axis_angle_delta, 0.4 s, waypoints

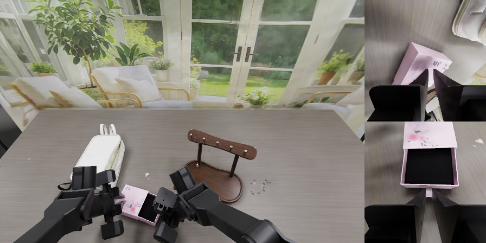R 330 69 19, 18 56 -81, 95 -31 0, 8. L 360 208 49, 51 -27 -81, 85 28 44, 8. Camera 67 -1 681, 73 2 -68, 3 -100 0

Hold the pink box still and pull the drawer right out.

right position: -0.2 -0.6 0.1; rotation: -1.00 -0.04 -0.04 0.4; gripper: 0.7
left position: 0.0 0.0 0.0; rotation: 0.02 0.99 -0.14 0.3
